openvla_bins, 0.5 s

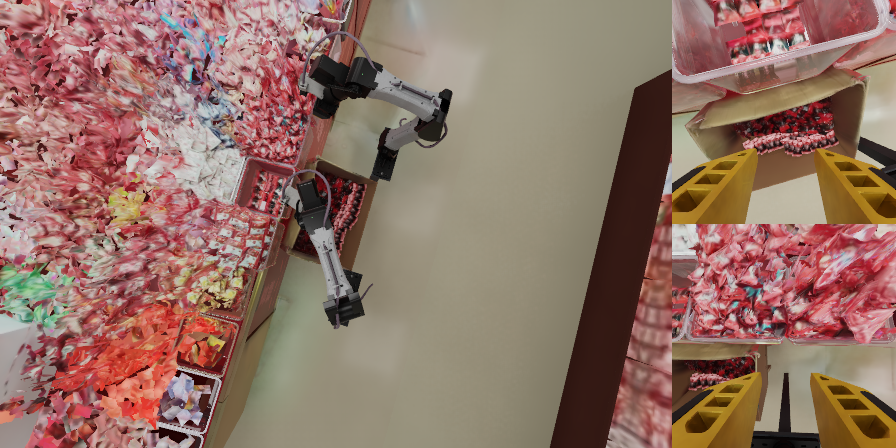R -54 -385 951, -47 -6 88, 26 -96 7, 40. L -100 -62 1024, -24 -19 95, 51 -86 -4, 46. Camera 1182, 0 -7 -100

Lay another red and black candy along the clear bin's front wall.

128 128 128 128 128 128 107 152 159 159 119 137 116 126
